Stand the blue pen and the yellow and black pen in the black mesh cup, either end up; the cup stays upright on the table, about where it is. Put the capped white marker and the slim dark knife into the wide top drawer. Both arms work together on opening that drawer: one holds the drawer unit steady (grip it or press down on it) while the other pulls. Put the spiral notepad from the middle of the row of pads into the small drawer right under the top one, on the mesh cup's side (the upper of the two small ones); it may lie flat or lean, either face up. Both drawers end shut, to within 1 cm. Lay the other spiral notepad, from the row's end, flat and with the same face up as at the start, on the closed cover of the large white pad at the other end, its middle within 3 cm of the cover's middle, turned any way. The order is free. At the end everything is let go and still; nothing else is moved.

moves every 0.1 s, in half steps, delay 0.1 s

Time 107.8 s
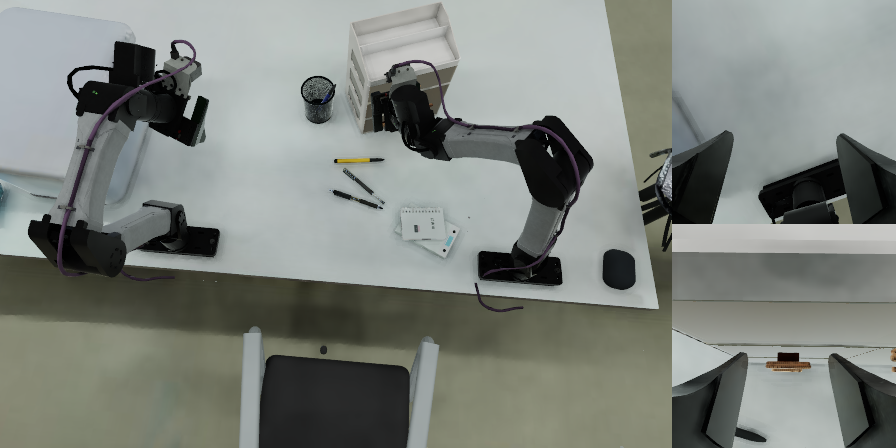C570 R530730421472543586595498532066 L417706385527584548587500450087

R498496502
R498496502
R498496502
R498496502
R498496502
R498496502
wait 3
R505500491500502500500 L503502510502496504460
R512502483498504498500 L506504522503494508460
R523498464496506496500 L552510523503514512471
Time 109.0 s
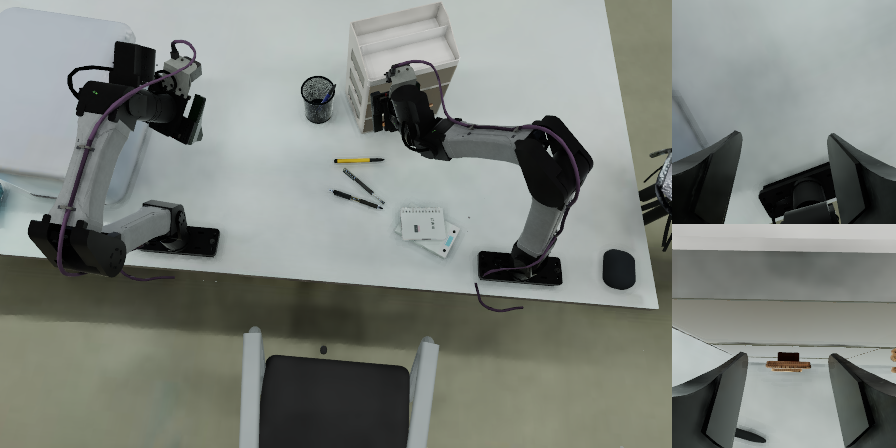C570 R530730421472542586595498532066 L418706385526584548587502450048

R533494443493506493500 L595516524501532516494
R561494416485502485500 L634526520498550518500
R582496390476498478500 L648530521496552520500
R623500378465498469500 L657524522501548516500
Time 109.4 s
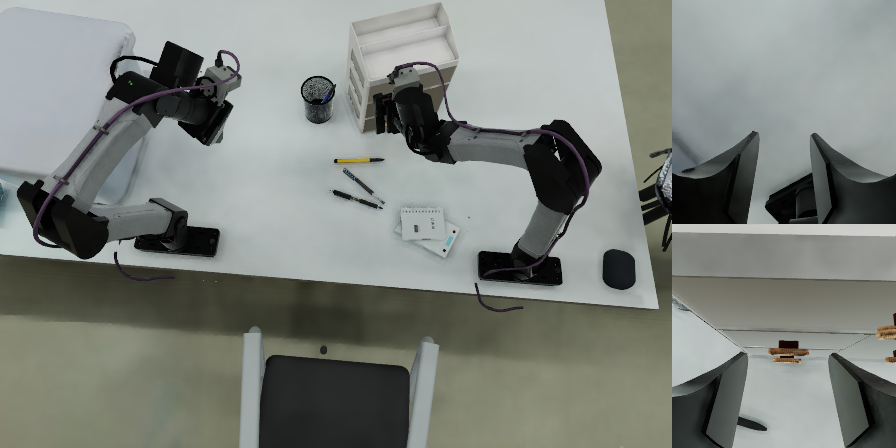C570 R533725416471542586594498533066 L437712385529590533568505426043

R653510374456500460500 L664522519505542510500
R669512372448498459500 L664520511507540505500
R679512375444498459500 L663526505506538503500
R685520371440496461500 L652532498503538508500
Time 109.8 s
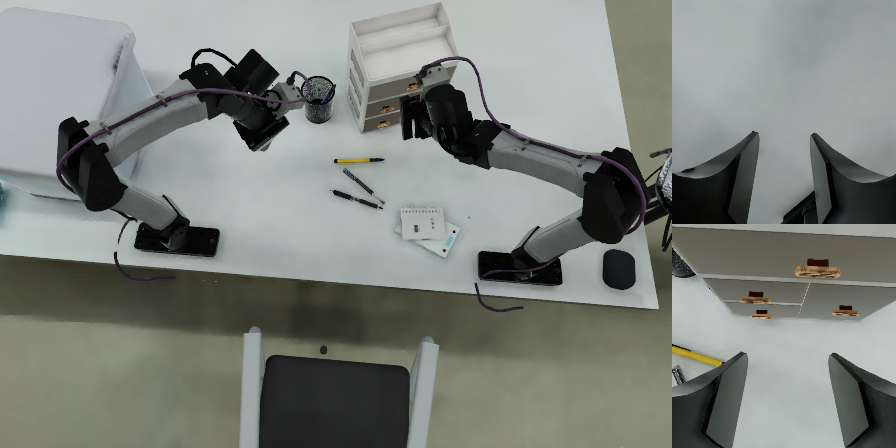C570 R551714404474551582594495533066 L463719385531593522544506410043

R682524361438494463500 L646536493501538510500
R671524368441496469500 L642538493501540514500
R662518379445498475500 L640540491501542514500
R622514409458504482500 L641540503503538510500
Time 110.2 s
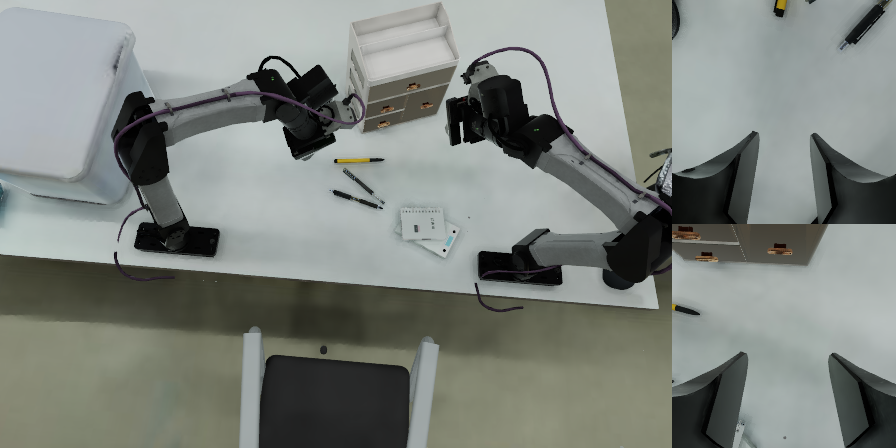C570 R576709395481565573595493531066 L488726383530594514523507403043

R586514432469506487500 L638540512505532508500
R547522440473500490500 L616544522505524508500
R527528445475498490500 L599548527505520510500
R523526448479498492500 L585554532505514508500
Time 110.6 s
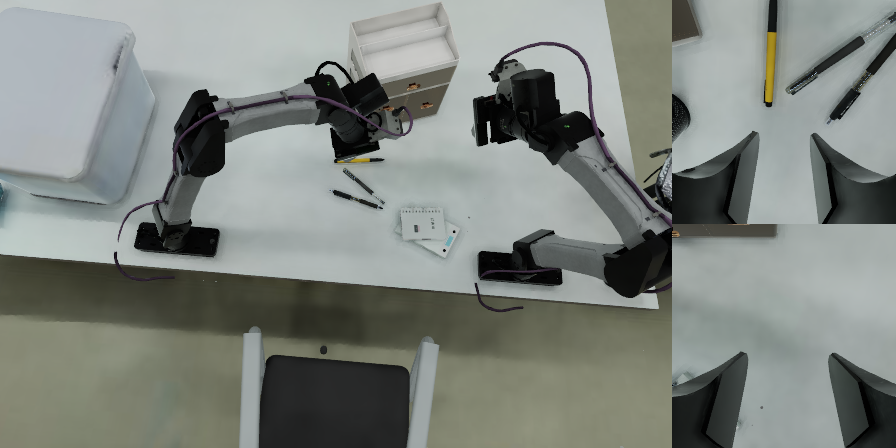C570 R585708392485569570596493528066 L511732387533594513510510401043

R520524450481498492500 L585556534505512506500
R518522452481500492500 L577560531506508501500
R520522452481500492500 L573564528508506497500
R518522454481500494500 L535558511504506504500
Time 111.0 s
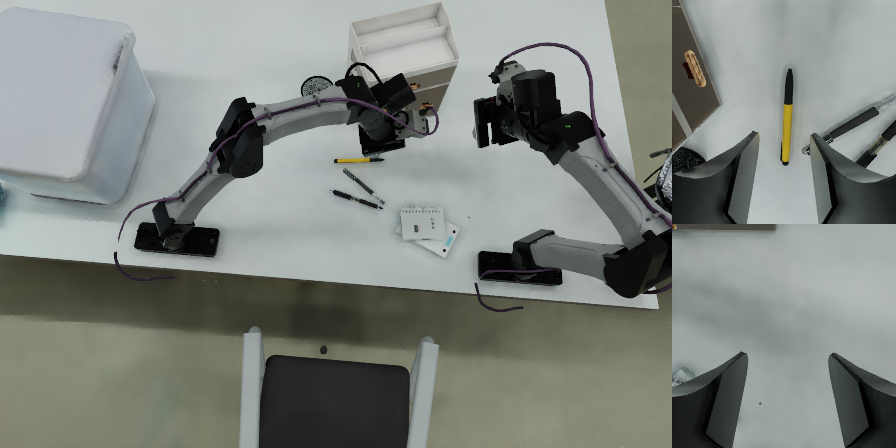C570 R585708391485571569595492529066 L526740394536592514507512401043

R517520462483500493500 L514546501503504506500
R511520469486500495500 L504526498500504504500
R508518477488500495500 L504516500
R505514486492500497500 L504516500
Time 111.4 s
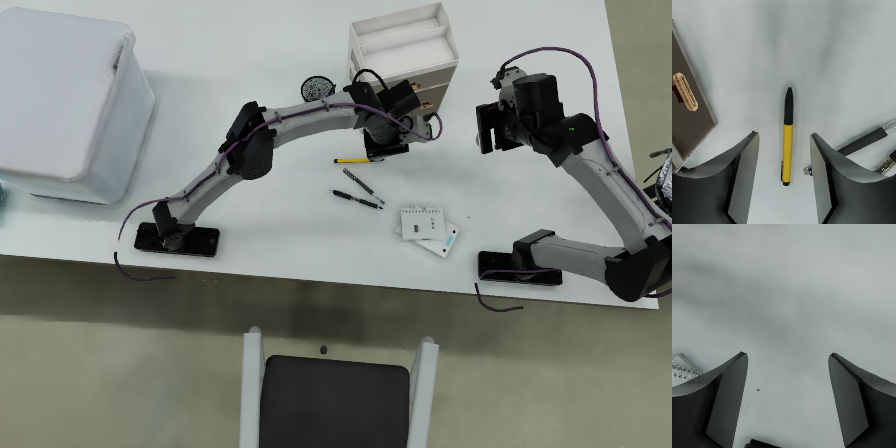C570 R587710387486574565595492530066 L527744394535593514506512401043

R501508492 L504516500
R500504498 L502516500
L504516500
L504516500
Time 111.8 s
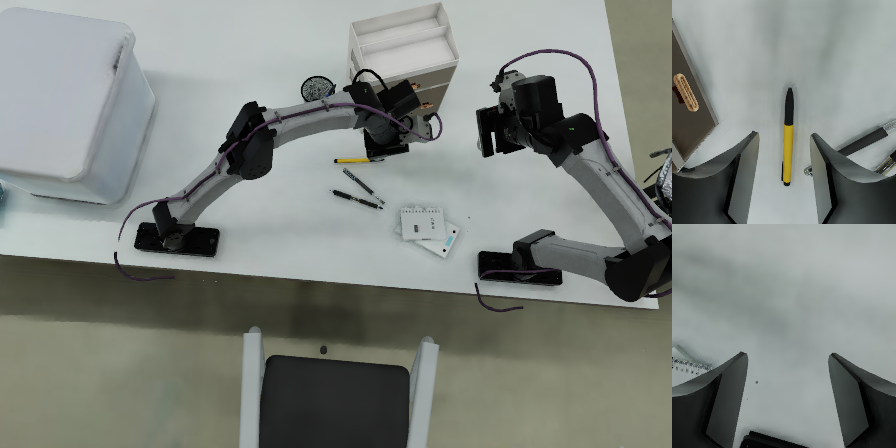C570 R587711386487576564595491530066 L527744394535593514505513401043

L502514500
L502508498
L504498500
L504494500
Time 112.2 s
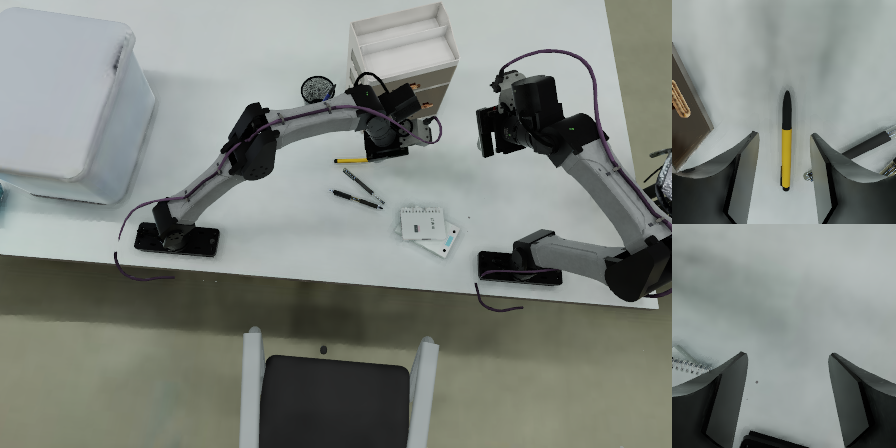C570 R587711386487576564595491530066 L527746394534593513504512401043

L502496502
hold
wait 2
L498518502502498502500
L498532502
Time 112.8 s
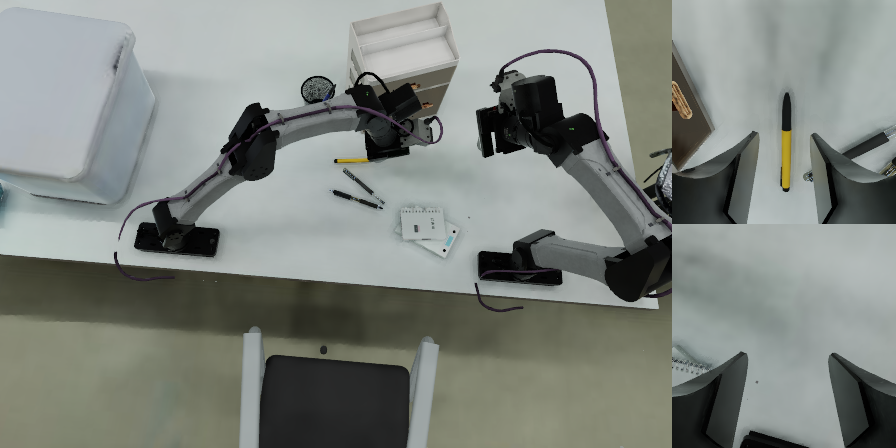C570 R587711386487576564595491530066 L528746394535593513504513401043

L496542502
L490552499
L490546499
L492540501
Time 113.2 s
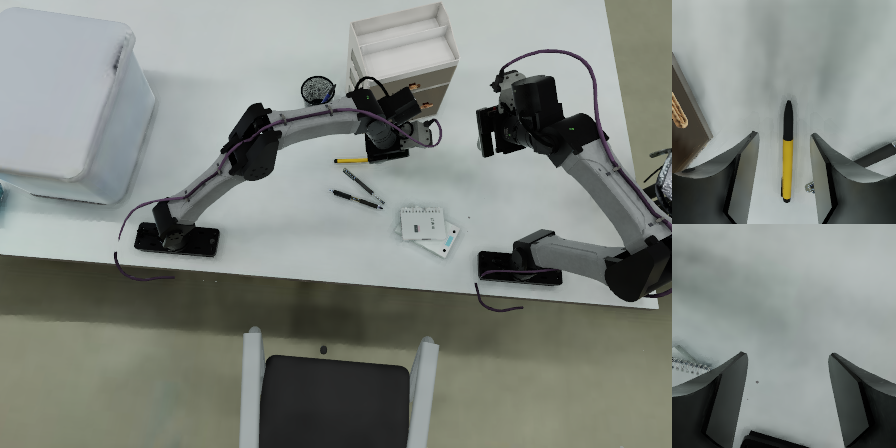C570 R587711386487576564595492530066 L528750394535593515504514401043

L492536501
L492536501
L488540501
L488540501
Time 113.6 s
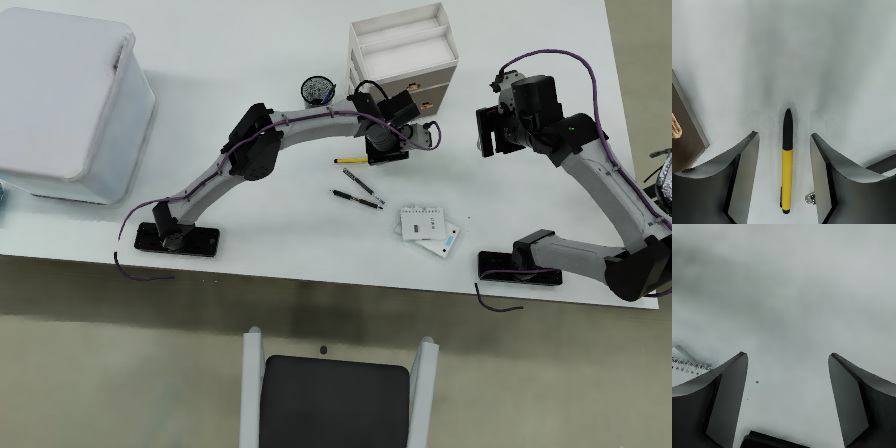C570 R587711386487576564595492530066 L529752395536592515505514401043

L484540499499498506500
L484534499499498506500
L484528499499498506500
L486522499
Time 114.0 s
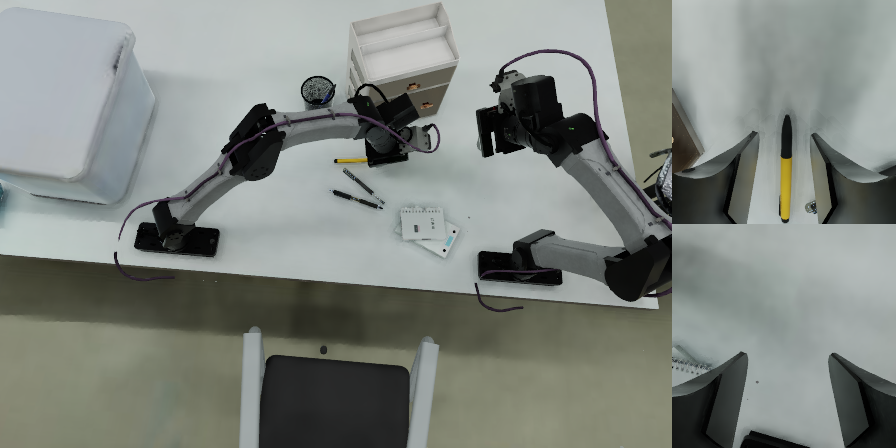C570 R587711386487576564595492530066 L529754395536592515505515401043

L486520499
L484522497497500506500
L486518499497500506500
L490512499
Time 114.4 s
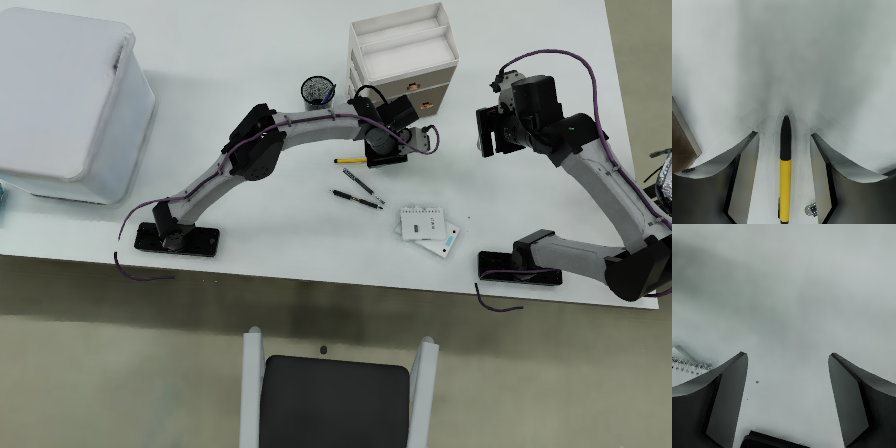C570 R587711386487576564595492530066 L528755395535592515505515401043

L492512497
L492512497
L492512499
L490512499
L492512497
L492512497
L493512495
L492512497
L493510495
L492510497
L496508498500500502460
L498504502502498502460
L498502502502498500477
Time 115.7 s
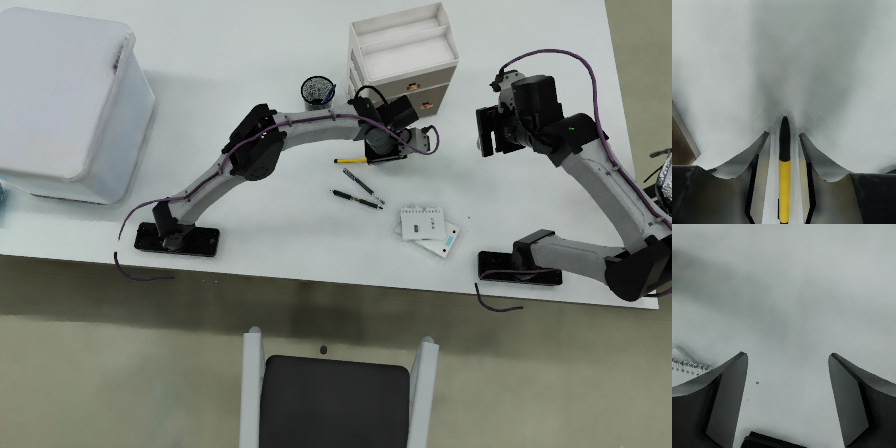C570 R587711386487576564595492530066 L528756395535592515504514401009

L498498504502498500492
L496496502500498502492
L494492499500498502492
L495484492496498500492
L497474486492498499492
L517430490492494477492
L538384497494492454492
L525332490488488435492
L513278491486486417492
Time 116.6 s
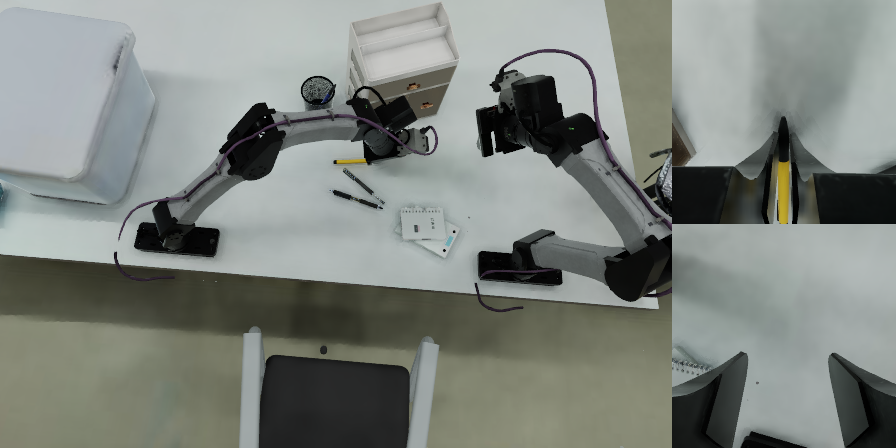C570 R587711386487576564595492530066 L526755392538592512506510401009

L512228499489482403492
L519196508494480390492
L525188506497486382492
L518198494495492382492
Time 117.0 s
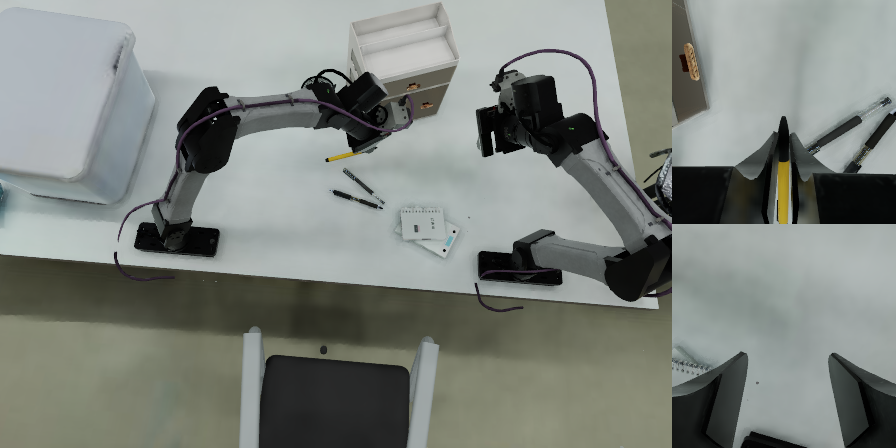C570 R587711386487576564595492530066 L521728392566574512519500402009

L501214490497504382492
L481220490501512379492
L459272510510522393492
L444312529519530404492
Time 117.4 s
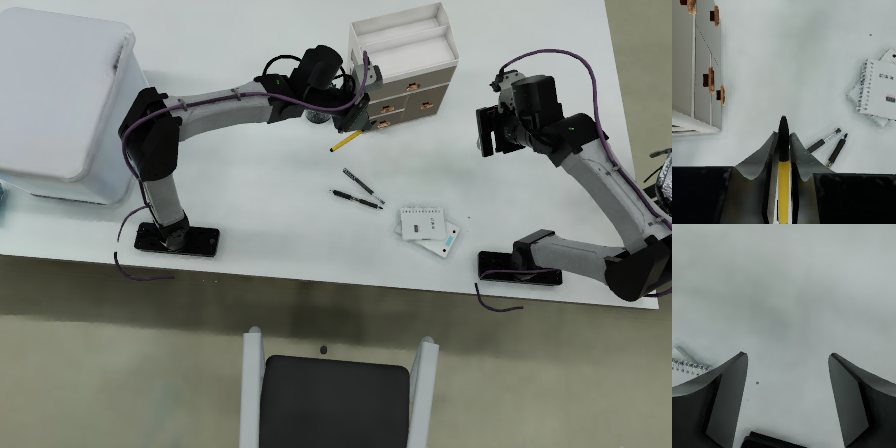C570 R587711386487576564595492530066 L516705393591541512519486403009

L434352564529532417492
L425376585535532426492
L421388602542530432492
L421416606543528442492
